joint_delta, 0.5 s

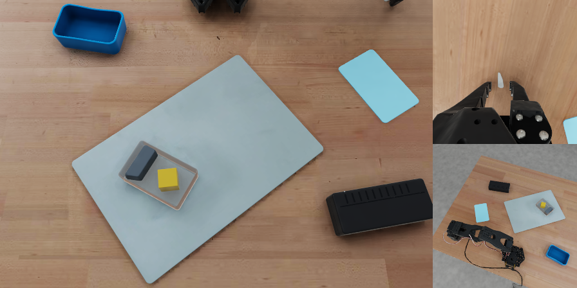R joints -94 54 -45 78 -81, -13 282 14, 0 6 -100, 98 19 1, 20. Camera 407 -8 464, -34 0 -94, 0 100 0

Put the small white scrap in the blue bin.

R501498521488501487
